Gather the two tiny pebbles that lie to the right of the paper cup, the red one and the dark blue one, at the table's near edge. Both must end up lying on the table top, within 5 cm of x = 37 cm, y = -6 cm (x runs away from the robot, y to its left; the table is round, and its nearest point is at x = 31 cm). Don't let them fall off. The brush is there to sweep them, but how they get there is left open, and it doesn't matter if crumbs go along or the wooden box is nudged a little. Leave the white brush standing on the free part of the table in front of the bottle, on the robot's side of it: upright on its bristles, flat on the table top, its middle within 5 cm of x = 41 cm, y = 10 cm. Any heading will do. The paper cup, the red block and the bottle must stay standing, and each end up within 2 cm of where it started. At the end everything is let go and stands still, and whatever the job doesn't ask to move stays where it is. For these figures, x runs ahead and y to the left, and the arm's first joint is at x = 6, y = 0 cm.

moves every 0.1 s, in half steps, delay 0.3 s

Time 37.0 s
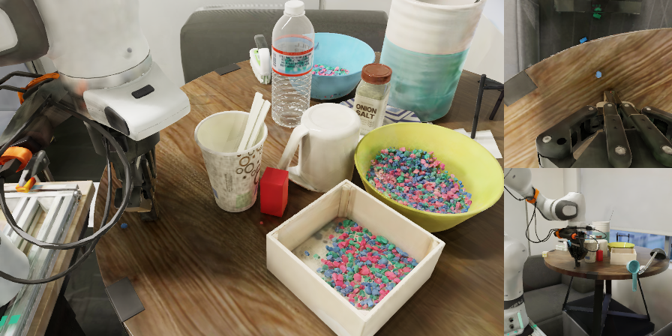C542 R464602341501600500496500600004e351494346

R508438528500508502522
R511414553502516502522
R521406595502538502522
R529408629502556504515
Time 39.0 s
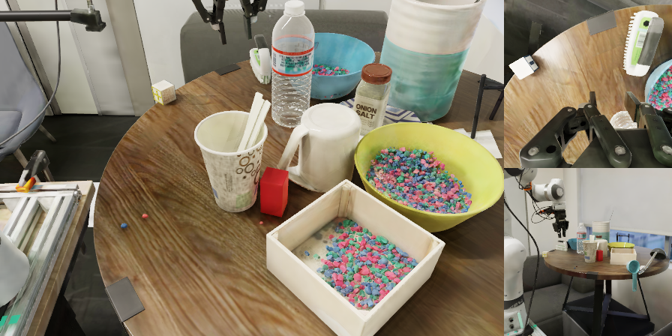C542 R493577421505600499597495525042e387489361

R531504556501506512500
R518502533499504510500
R507502520498504508500
R501500514498502506500
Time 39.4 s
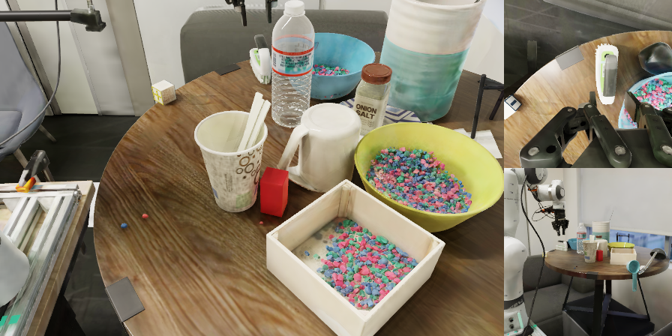C542 R502576436504600500599496514042e404493362

R499502510498502506500
R497502510498502506500
R498504508
R502504506
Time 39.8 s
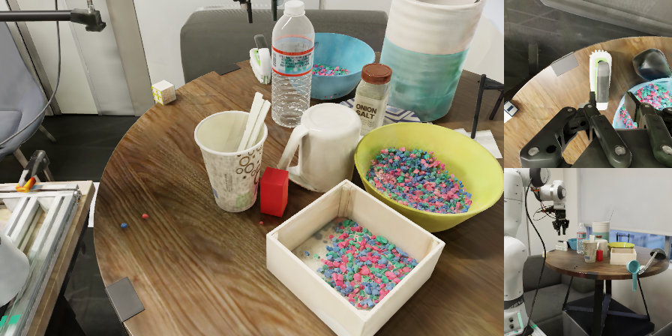C542 R504576438502600501599498513042e408494363

R504504502
hold
hold
hold
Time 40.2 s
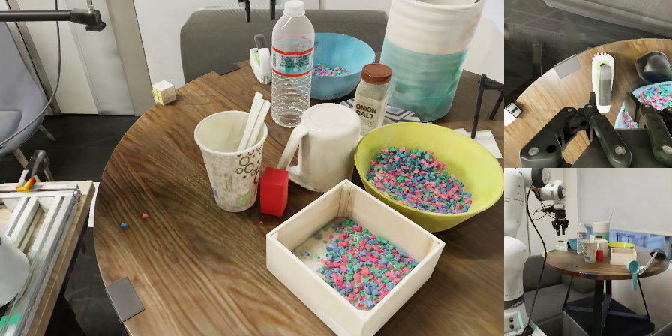C542 R503576439500600500599500513042e410495363

hold
R496498498
R496498498
R498498498
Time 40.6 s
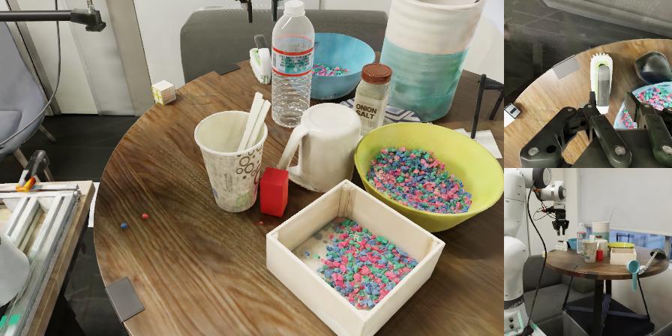C542 R504577439499600501599500512042e411495363

R498498496
R498498496
R498512498
R498524498
R498544498
R498562500
R502572504
R504576506
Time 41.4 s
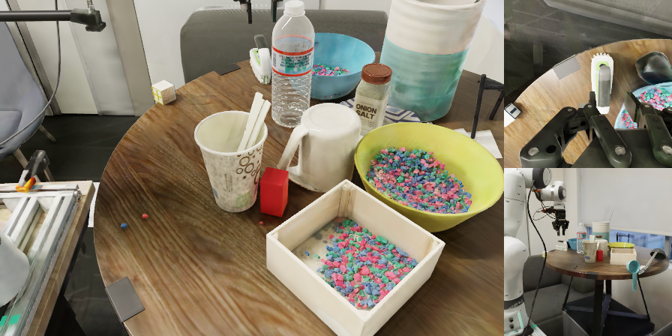C542 R503578439499600500599501512042e411495363

R506566508
R506554508
R506536508
R507522510
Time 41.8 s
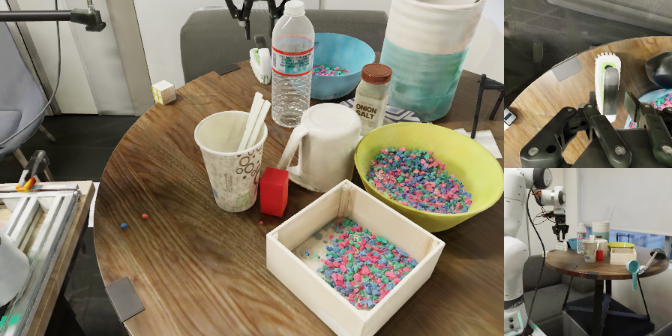C542 R502586438498600499599502512042e412496363

R507514510502500496460
R507510510502500496460
R507510510502500496461
R507510510504500498471
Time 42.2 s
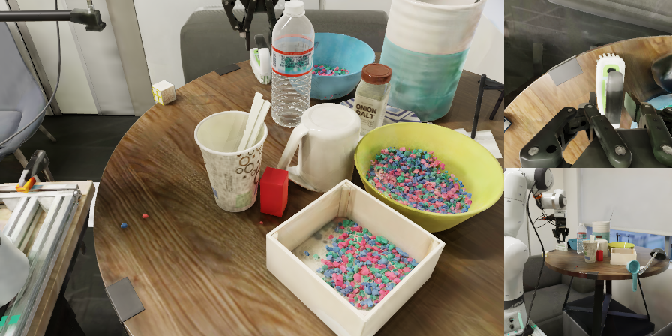C542 R502590438498600499599502512041e413496363

R506510506502500498480
R504510504502500500485
R502500504502500500485
R500490502502500500485
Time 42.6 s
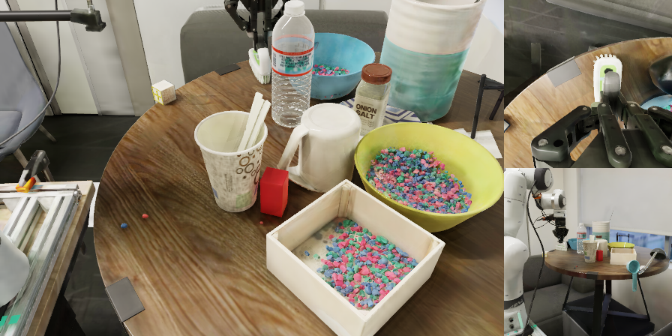C542 R503590439499600499599501513015e413496363

R494472502
R488454501
R482446501
R474442499
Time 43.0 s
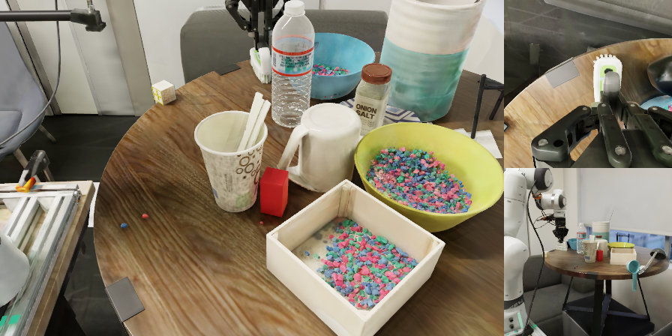C542 R503590439500600500599500512015e413496363

R472450498
R474460495
R478470493
R477476491
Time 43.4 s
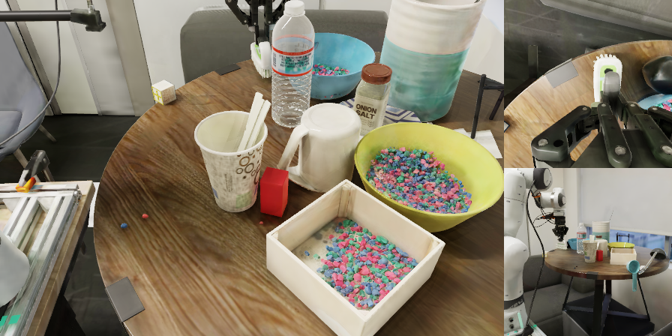C542 R503587440502600501599498512016e412496363

R480478493498500506490
R480478493498500506490
R484478493
R490482497
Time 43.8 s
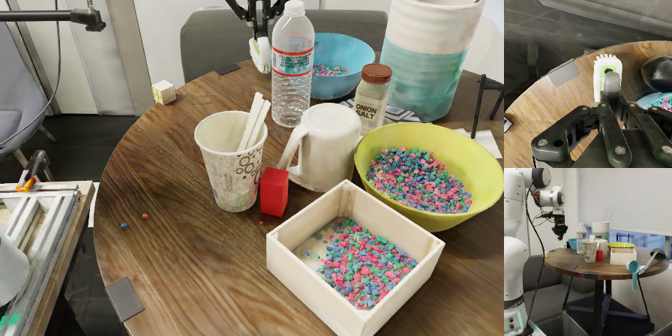C542 R503585440502600500599498512016e410495363

R496488498
hold
hold
R504506500
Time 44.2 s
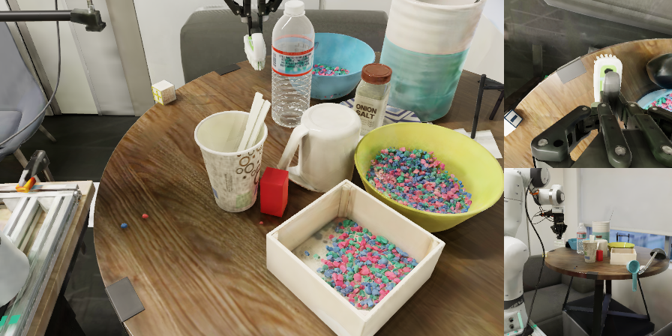C542 R500583439500600500599500511016e409494363

R504506500
R502506502
R502506502
R502506504
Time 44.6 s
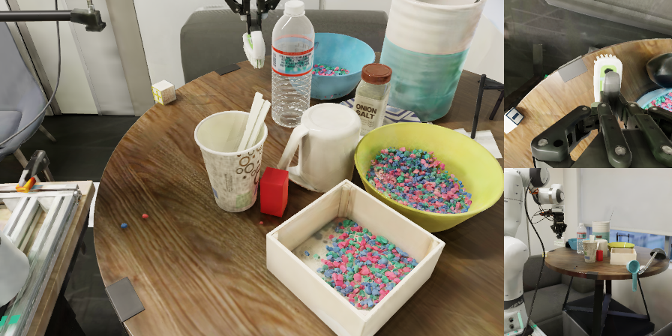C542 R500582439500600500599500512016e408494363

R502504504
R502504504
hold
hold
R502498502
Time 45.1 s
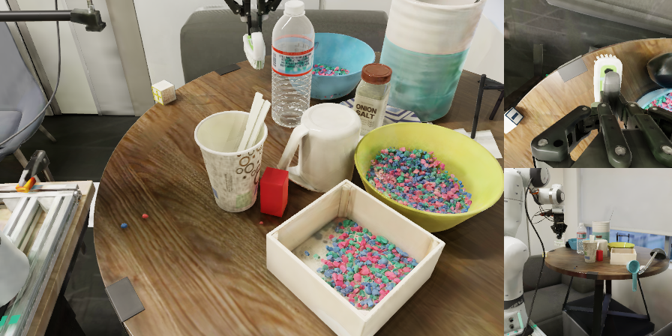C542 R500582439500600500599501512016e409494363

R502498502
R502498502
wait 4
R493500484
R482500469
R462500436
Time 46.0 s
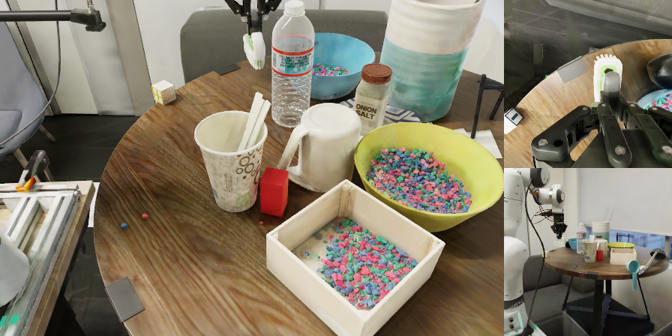C542 R500582439499600500599501512015e409494363

R441498403
R423494374
R414490355498500492490
R407490343497500490490
R403492339497502490490
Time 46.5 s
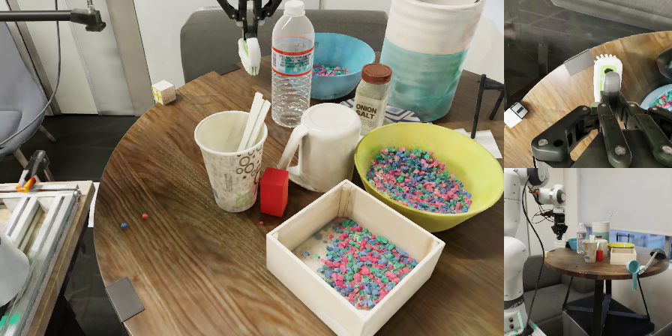C542 R497583433496600501599504513015e403493362

R401494339497502490490
R401496341497502490490
R401498345500502492490
R402500349500502492490
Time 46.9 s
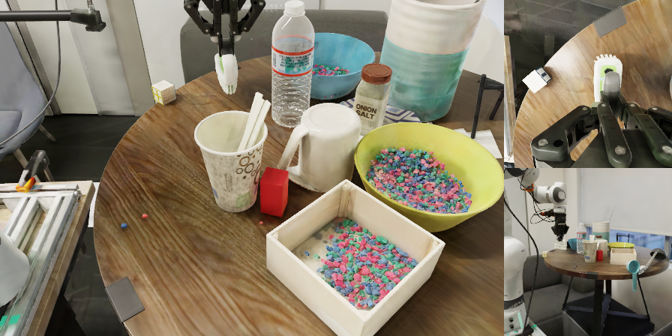C542 R486582414496600501599504513015e384489360

R409516369
R416532388
R436540425
R455542454
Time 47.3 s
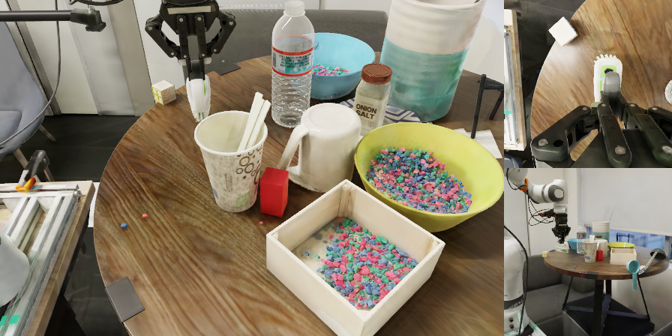C542 R475582394498600499599502512015e364491358

R477538477
R487534487
R492522492
R494512494
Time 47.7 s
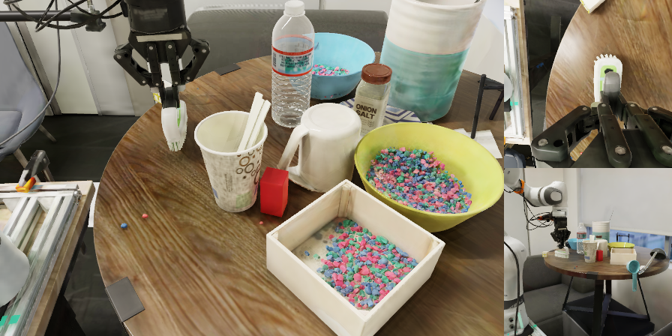C542 R467587383498600499599502512015e354493357

R494506496
R494504496
R494504496
R494504496
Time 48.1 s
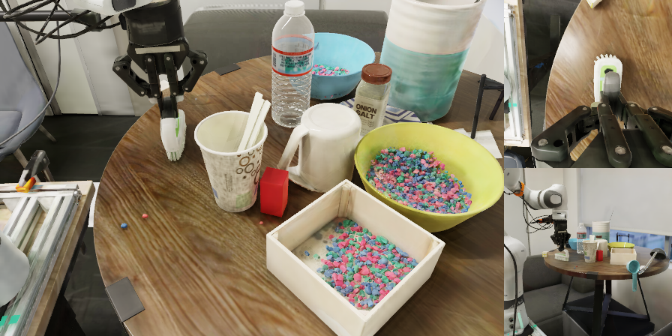C542 R467590382499600499599501512015e353494357

R494502496
R494500496
R494500496
hold
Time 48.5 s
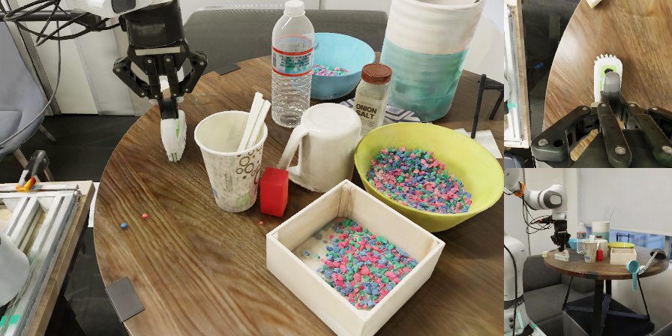C542 R467590382499600499599501512015e353494357

hold
hold
hold
hold
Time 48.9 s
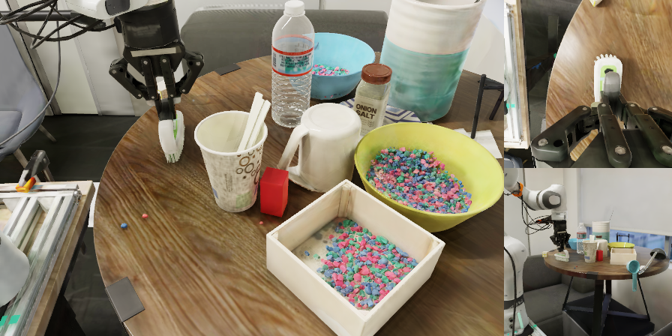C542 R466590381501600500599500512015e351494357

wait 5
R502500502500500502540
R502500502500500502540
R502490502500500502539
R502478502500500502530
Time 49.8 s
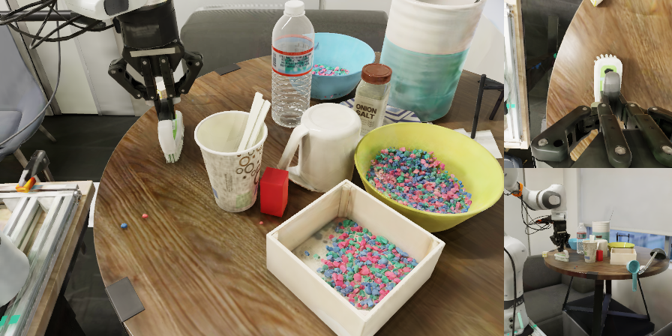C542 R466590381501600500599499512016e350494357

R502458502500500502521
R500440500500500502512
R496420498
R492406496
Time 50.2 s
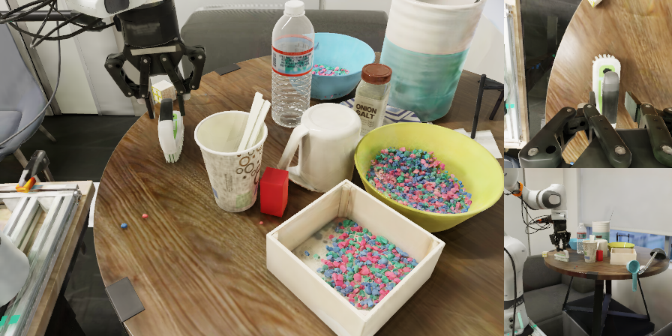C542 R466589382501600500599499512048e350495357

R490406493
R487412491
R489430489
R489446487494500504500
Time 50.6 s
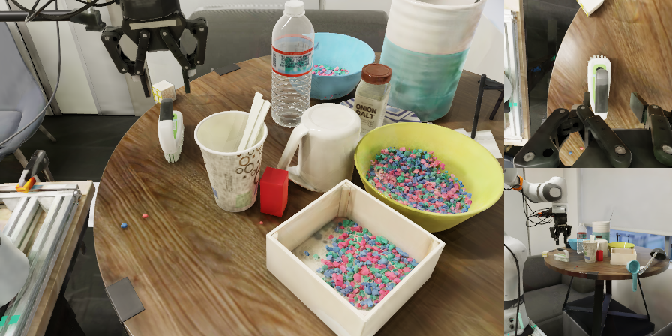C542 R467579383501600502599499512055e350495356

R489468485494500504500
R491482482492500504500
R491490482492500504500
R491492482492500502500
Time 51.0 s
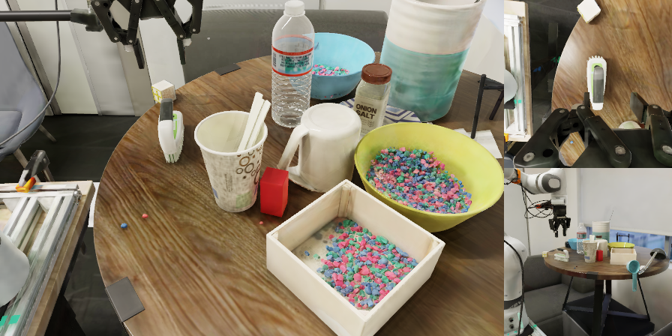C542 R467569384502600503599498512055e348495356

R491494482492500502500
R493494482492500502500
R493494484494500502500
R495494490
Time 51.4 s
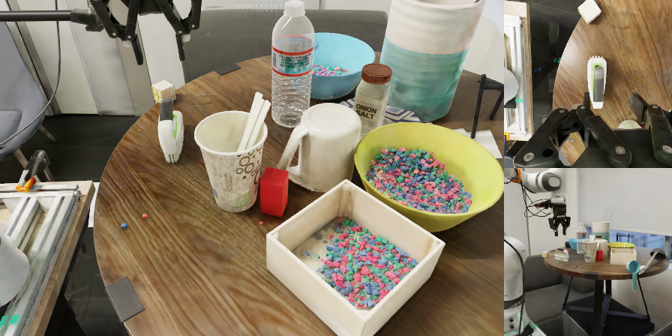C542 R467569384501600503599499513055e348495356

R498496494
hold
hold
hold
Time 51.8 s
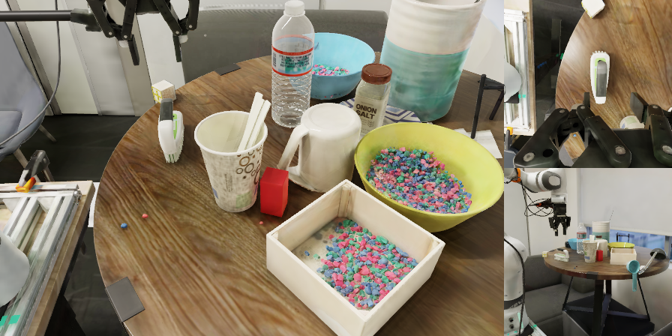C542 R466568382500600500599500513055e348495356

hold
hold
hold
hold
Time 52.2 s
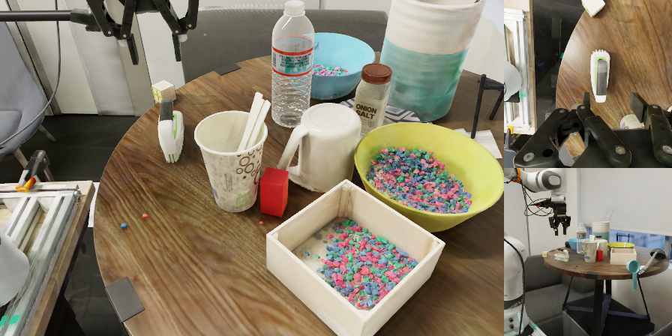C542 R466567382500600500599500513055e348495356

hold
hold
hold
hold
